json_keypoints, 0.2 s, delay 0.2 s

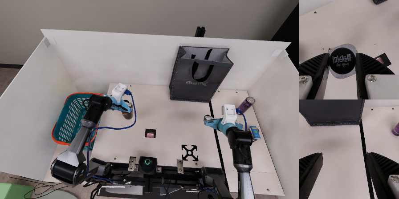R 239 -297 407, 71 -4 -70, -5 -100 0, 70. L 300 183 395, 52 -26 -81, -47 -88 -1, 38. Camera -152 38 1113, 56 2 -83, 6 -100 2
{"right": {"points": [153.3, -292.2, 490.9, 241.2, -252.1, 406.9, 236.8, -341.5, 407.3]}, "left": {"points": [238.4, 214.3, 492.7, 287.0, 157.2, 394.7, 314.0, 208.2, 395.3]}}

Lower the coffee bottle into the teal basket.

{"right": {"points": [153.2, -292.4, 490.8, 241.3, -251.7, 407.0, 236.8, -341.9, 407.2]}, "left": {"points": [212.8, 323.8, 503.2, 287.0, 307.6, 409.8, 289.7, 327.4, 410.6]}}
